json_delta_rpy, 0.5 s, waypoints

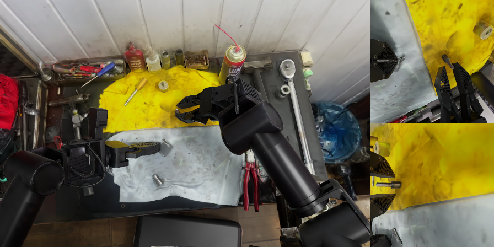R 447 78 35, 3 67 -74, -100 5 1, 27. L 331 139 19, 36 -71 -61, -29 -70 65, 0. Camera 165 30 836, 29 4 -96, 12 -99 0

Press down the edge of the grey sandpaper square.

{"right": {"position": {"x": 1.0, "y": 0.2, "z": 57.4}, "rotation": {"roll": 0.0, "pitch": -0.3, "yaw": 0.1}, "grip": 0.29}, "left": {"position": {"x": -5.9, "y": 22.0, "z": 46.4}, "rotation": {"roll": -0.5, "pitch": -0.7, "yaw": 0.4}, "grip": 0.23}}
